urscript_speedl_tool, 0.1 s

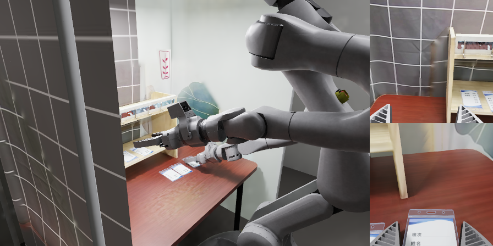R 40 650 1201, -50 50 70, 81 0 58, 74. L -130 336 752, -77 36 52, 57 2 82, 78. Camera 668, 0 34 94, 100 0 0

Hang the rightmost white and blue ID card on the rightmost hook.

speedl(in_tool([0.000, 0.000, 0.000, 0.01, 0.02, 0.02]), a=5) # right
rq_move(107) # right
speedl(in_tool([0.000, 0.000, 0.000, 0.00, 0.00, 0.00]), a=5) # left
rq_move(87) # left
